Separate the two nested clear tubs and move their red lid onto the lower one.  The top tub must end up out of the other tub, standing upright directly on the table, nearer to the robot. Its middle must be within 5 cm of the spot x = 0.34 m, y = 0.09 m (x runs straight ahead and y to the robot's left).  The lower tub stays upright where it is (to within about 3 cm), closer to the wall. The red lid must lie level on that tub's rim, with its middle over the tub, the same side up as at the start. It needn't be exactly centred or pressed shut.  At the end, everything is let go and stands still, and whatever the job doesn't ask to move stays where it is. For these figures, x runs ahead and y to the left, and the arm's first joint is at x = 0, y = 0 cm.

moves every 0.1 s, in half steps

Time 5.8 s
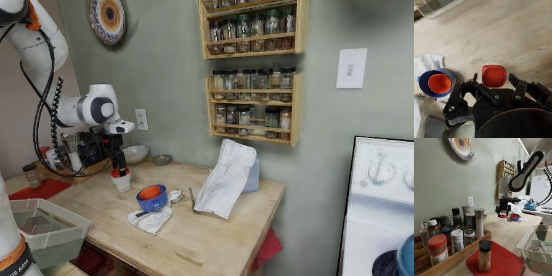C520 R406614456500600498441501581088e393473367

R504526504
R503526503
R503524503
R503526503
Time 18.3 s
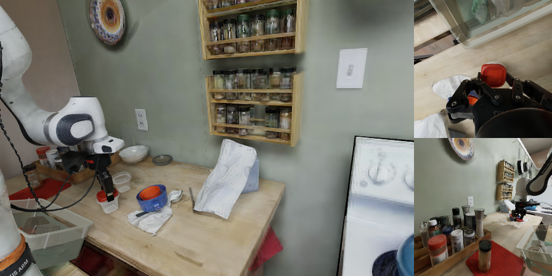C520 R406618423500600499441500581071e380468348

R498442504
R499412514
R501392545
R503384574
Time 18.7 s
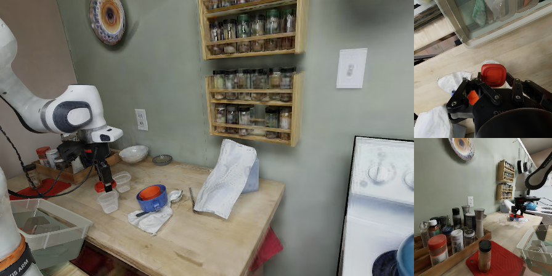C520 R406607425500600499441501580071e376468341

R503410606
R503440628
R505480642
R509510652494506500490
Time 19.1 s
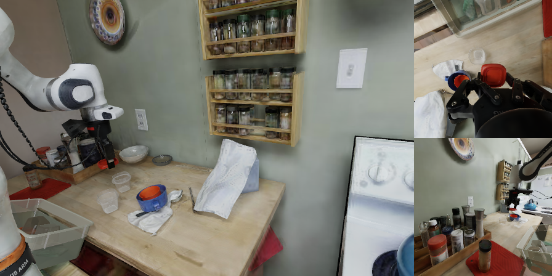C520 R405595441501600503439498579071e376468342

R511540631493506501490
R512558605494506503490
R514552571494506503490
R512538549497506500490
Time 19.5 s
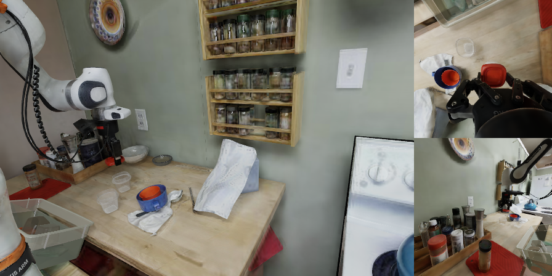C520 R405600453499600499439500579071e385469356

R511522536500506497490
R509512527502506496490
R509508522502506496490
R509508522502506496490
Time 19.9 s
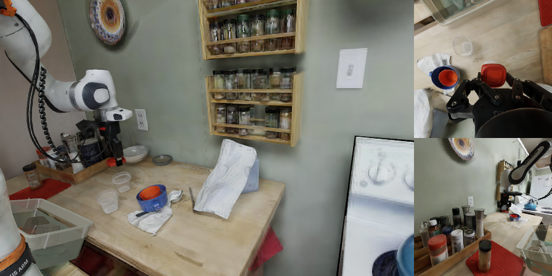C520 R405601454498600499439500580071e386469358

R510508520502506496490
R510508520502504496490
R509508519502504496490
R511510517502504496490
R511510517502504496490
R511510517502504496490
R511510517502506496490
R511510517502506496490
R508508517
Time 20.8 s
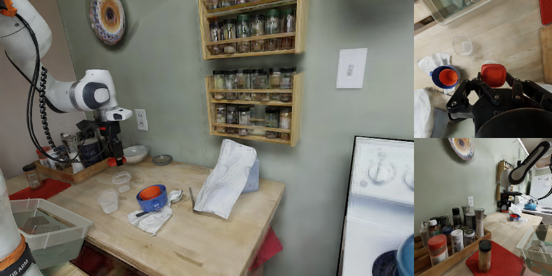C520 R406601455499600499440500580071e386470359

R508508517
R506508516
R506508516
R506508516
R506508516
R506508516
R506508516
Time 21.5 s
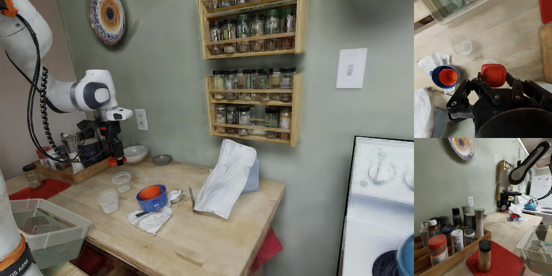C520 R406601456500600499441501581071e387470359

R504508513
R502506509
R501504504
hold
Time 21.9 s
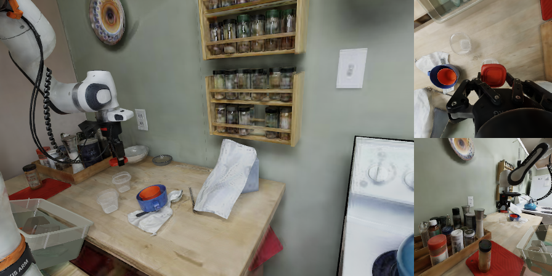C520 R407602457500600500442500581071e388470361

hold
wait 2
R497522497
R497542494
R496556493
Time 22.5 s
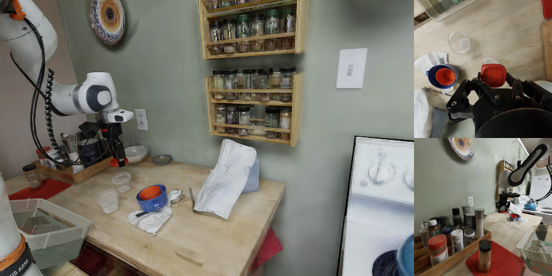C520 R407604457501600500442500581070e389471362

R495560488
R496554487
R498542489
R500532489
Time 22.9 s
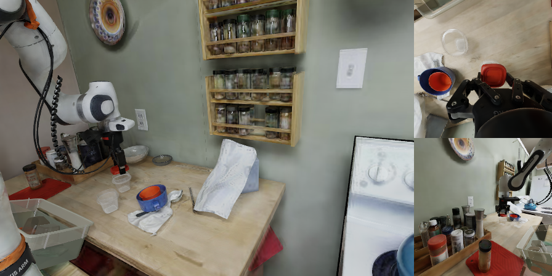C520 R406612457500600500441500581070e392472367

R500526489
R502524487
R502524487
R503524486
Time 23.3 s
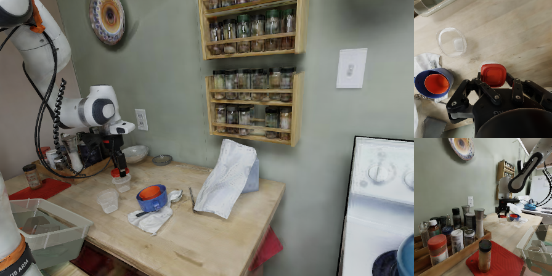C520 R406615457500600500441500581070e394473369

R505520487
R505514487
R505510487
R502506487
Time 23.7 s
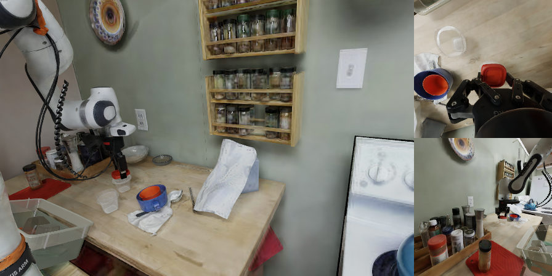C520 R406616457500600500442500581070e394474370

R502506487
R502506487
R502506487
R502506487
R500506489
R499504490
R496504493
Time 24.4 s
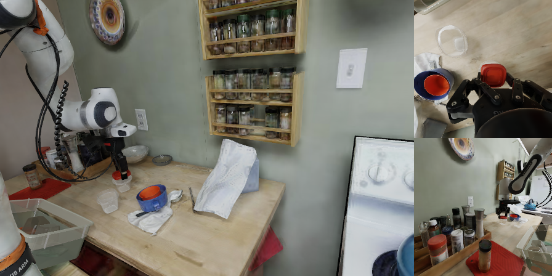C520 R407617456500600500442500581070e395474370

R495502494
R493500495
R495500494
R495500494
R495500494
R495500494
R495500494
R495500494
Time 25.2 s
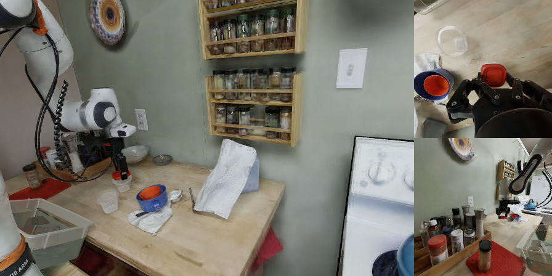C520 R407617456500600500442500581070e394474369

R496500496
R496500496
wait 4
R501504499
R501506499
R500510500
R500512500
R500512500
R500512500
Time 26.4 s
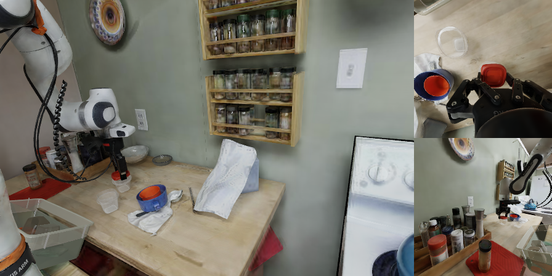C520 R406617456501600500442500581070e394474369

R500512500
R500512500
R500512500499500501517
R500512500499498501517
R499512499499498501517
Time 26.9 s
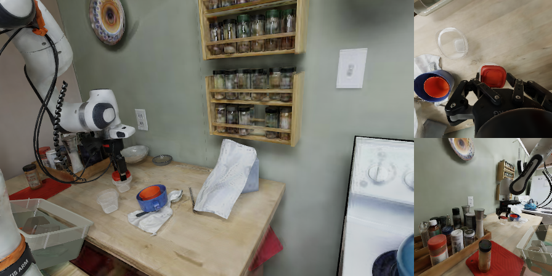C520 R406618455500600499442501581082e394474370

R501506504501498501510
R505494512
R508486514
R509482516
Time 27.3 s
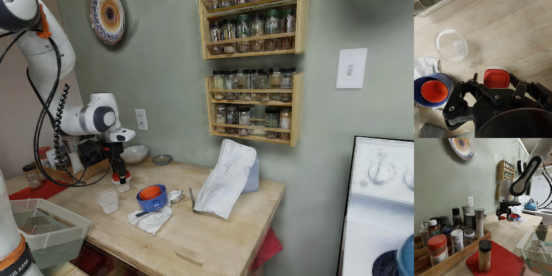C520 R405620454499600499442501581087e395474371

R509482516
R509482513
R508482512
R508482512
R508482512
R508464509
R508446506
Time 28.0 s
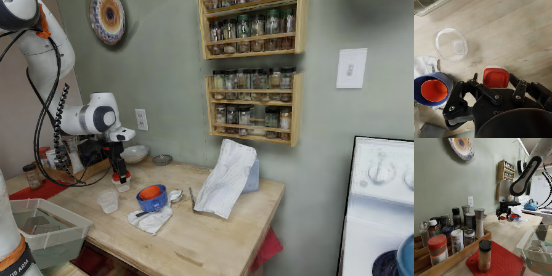C520 R405620455500600500442500581087e395474370

R507412505
R503384500
R500370500
R497366503
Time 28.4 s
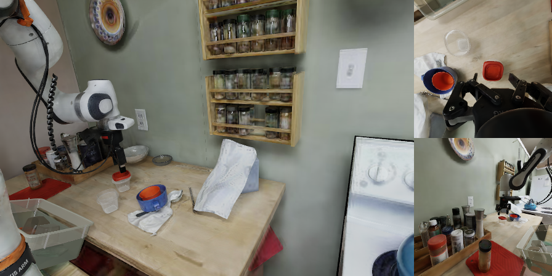C520 R407607456501600501442500582087e390471363

R494402500
R493438498
R492470497496498504500
R489486497495498507500
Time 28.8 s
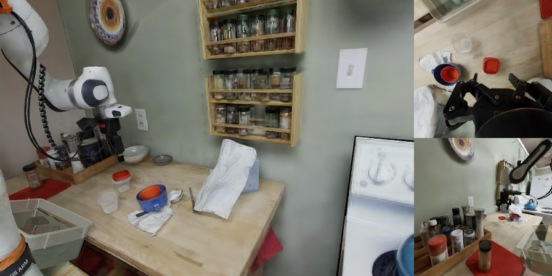C520 R407598456503600501442500582087e385469357

R490490498495498507500
R490490501497498506500
R490488501497496506500
R490488501497496506500
R490488501497496506500
R490488501497496506500
R490488501497496506500
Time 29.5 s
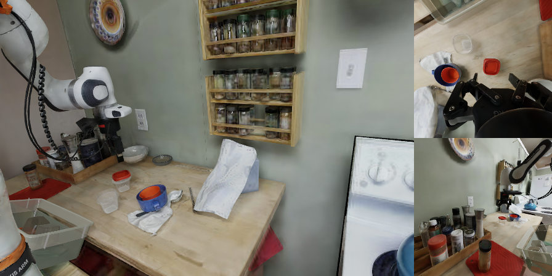C520 R407598456502600500442501581087e385469357

R493488504
R497490503
R501494501
R503496500
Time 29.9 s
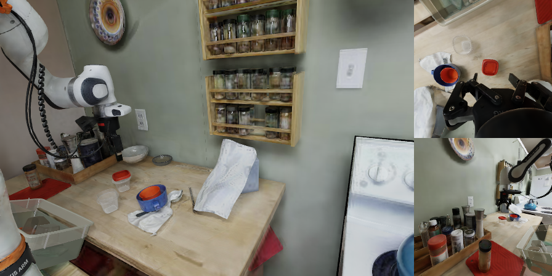C520 R406597456500600500441500581087e385469357

R504498499
R504498499
R504498499
R504498499
R504498499
R503498500
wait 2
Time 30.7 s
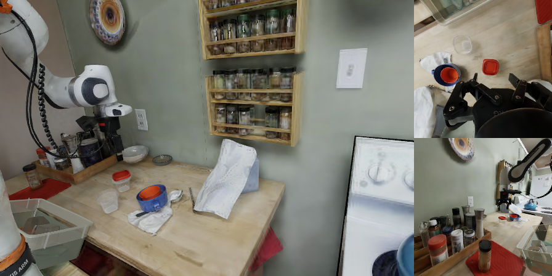C520 R406597456500600500441500581087e385469357

hold
hold
hold
hold
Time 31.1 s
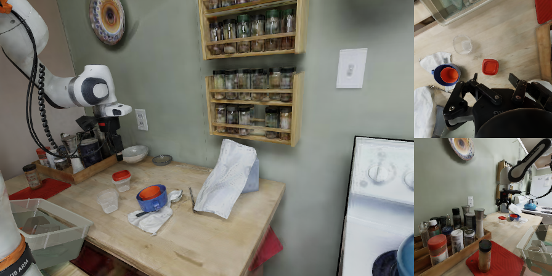C520 R406597456500600500441500581087e385469357

hold
hold
hold
hold
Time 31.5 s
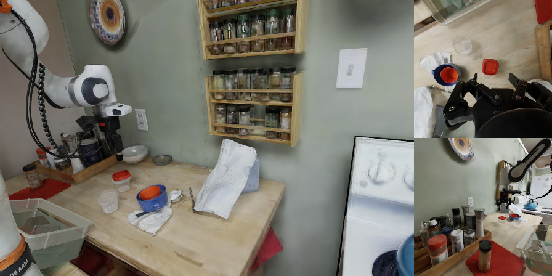C520 R406597456500600500441500581087e385469357

hold
hold
hold
hold
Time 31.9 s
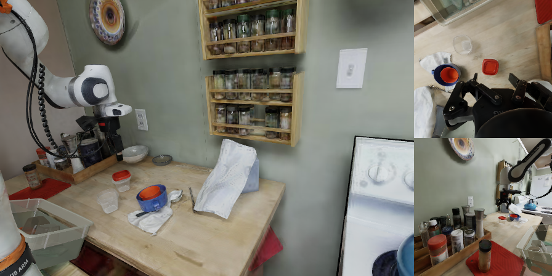C520 R406597456500600500441500581087e385469357

done
